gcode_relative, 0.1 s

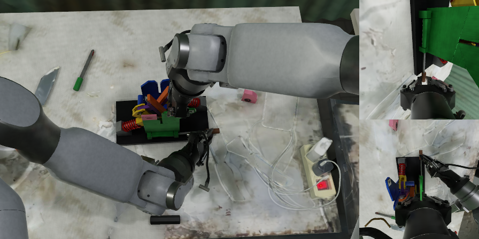R 453 3 151, 1 26 -97, -100 0 -1, 5. L 443 -109 29, 63 -49 -61, 70 2 71, 14. Camera 119 -7 996, 35 -2 -94, -5 -100 0

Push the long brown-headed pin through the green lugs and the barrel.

T1 G91 G1 X0.0 Y0.0 Z0.0 A0.0 B0.0 C0.0 S0.0
T2 G91 G1 X0.3 Y1.6 Z0.4 A0.0 B0.0 C0.0 S0.0
